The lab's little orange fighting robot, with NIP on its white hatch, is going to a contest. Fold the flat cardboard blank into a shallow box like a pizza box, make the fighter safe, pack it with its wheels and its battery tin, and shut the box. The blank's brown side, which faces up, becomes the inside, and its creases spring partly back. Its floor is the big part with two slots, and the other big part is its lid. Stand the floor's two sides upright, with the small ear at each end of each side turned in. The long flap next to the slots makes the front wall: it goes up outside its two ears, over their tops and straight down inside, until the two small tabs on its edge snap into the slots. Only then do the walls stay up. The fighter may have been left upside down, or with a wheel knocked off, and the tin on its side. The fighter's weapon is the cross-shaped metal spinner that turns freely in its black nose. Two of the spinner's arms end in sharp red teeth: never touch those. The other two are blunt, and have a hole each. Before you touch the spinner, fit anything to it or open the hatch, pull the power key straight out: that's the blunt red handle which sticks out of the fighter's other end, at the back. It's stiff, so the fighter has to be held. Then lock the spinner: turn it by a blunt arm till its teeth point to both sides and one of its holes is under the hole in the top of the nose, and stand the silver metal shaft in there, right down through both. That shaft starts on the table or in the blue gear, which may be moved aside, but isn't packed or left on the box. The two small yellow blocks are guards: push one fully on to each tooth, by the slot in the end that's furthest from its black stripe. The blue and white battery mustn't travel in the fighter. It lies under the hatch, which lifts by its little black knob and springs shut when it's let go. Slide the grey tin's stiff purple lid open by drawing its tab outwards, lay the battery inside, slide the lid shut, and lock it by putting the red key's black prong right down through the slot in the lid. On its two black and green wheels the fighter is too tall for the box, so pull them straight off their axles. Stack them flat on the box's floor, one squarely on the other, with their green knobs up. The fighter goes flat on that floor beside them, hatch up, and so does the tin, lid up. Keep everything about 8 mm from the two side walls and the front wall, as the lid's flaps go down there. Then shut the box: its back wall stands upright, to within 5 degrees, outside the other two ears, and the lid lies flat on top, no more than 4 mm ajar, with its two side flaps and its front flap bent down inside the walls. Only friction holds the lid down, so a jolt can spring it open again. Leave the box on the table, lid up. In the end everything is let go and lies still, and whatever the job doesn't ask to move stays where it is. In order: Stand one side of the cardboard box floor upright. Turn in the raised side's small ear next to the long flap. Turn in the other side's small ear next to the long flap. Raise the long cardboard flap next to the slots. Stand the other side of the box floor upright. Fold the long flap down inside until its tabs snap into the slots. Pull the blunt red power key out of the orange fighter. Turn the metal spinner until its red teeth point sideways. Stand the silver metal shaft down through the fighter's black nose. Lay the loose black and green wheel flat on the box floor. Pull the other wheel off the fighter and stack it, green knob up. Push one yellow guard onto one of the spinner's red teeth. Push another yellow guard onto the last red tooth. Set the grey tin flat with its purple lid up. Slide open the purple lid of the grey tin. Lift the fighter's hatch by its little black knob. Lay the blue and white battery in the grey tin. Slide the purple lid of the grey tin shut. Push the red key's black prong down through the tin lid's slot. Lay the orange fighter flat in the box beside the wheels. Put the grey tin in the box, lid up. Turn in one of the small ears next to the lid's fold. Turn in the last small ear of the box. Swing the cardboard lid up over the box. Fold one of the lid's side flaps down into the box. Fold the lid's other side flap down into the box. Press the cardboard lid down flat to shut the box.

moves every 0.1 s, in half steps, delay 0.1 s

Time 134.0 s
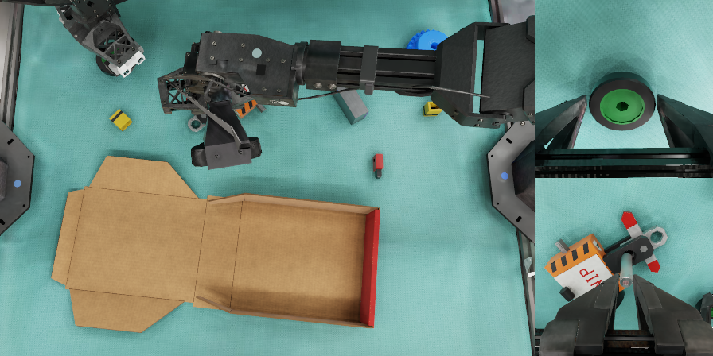C577 R483680320491599513402494482012 L437697345500600501573501432065

R500488500
R500494500
hold
hold
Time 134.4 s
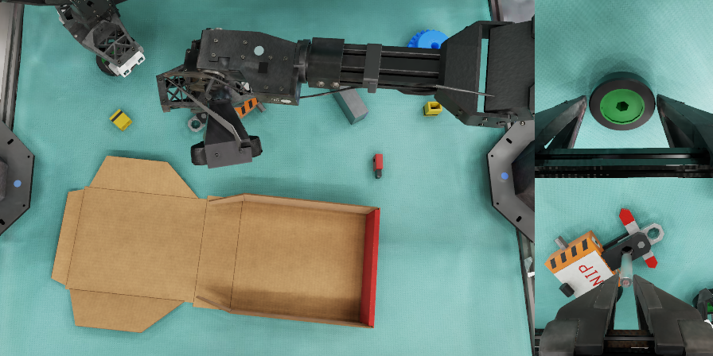C577 R482678320490599513402493482012 L438697345500600501573501432065

hold
R499502502501496498490 L500500500500500500460
R498500503502494497490 L500500500500500500460
R498506503502494497490 L500500500500500500460
R496514505 L500500500500500500460
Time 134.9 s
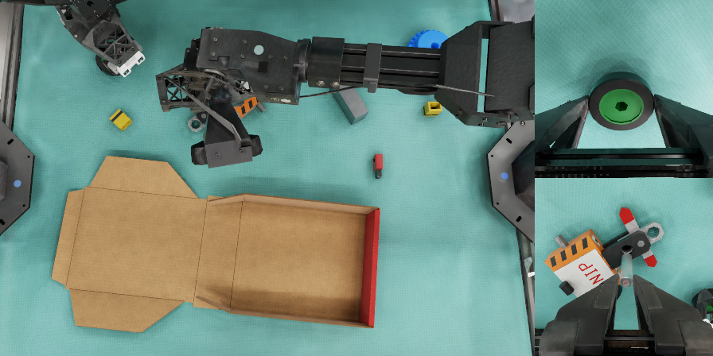C577 R482677320490599513402493481012 L438697345500600502573501432060

R498516503 L502500501500500500460
R498516503
R498516503
R499518502
R499518502
R499518502
R499516502
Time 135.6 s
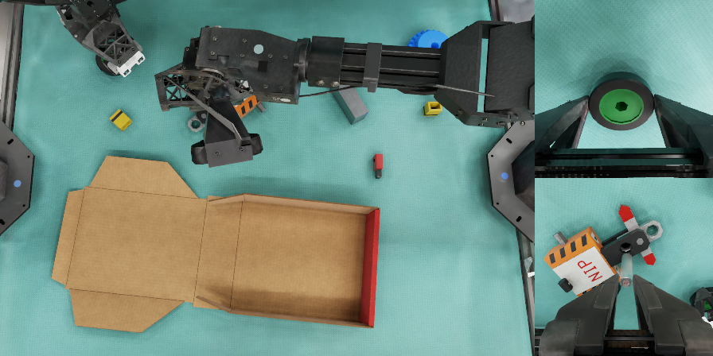C577 R482677320490599513402493480012 L438697345500600502573501432060

R500514500
R502508501
R502504501
R500502500
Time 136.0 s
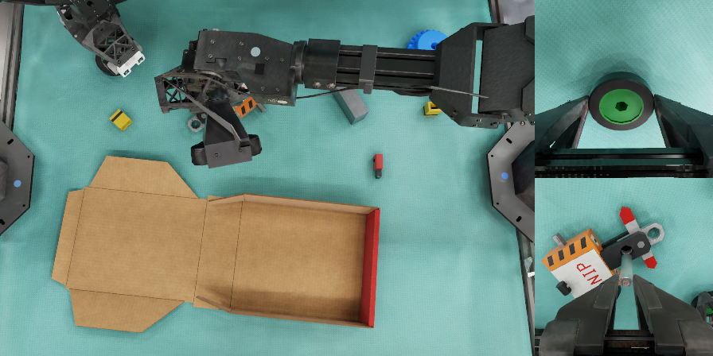C577 R482679320491599513402494479012 L437697345500600501573501432060

R500502500
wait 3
R501500498
R501498496
R501500496
R504502495500502497490
R502504497
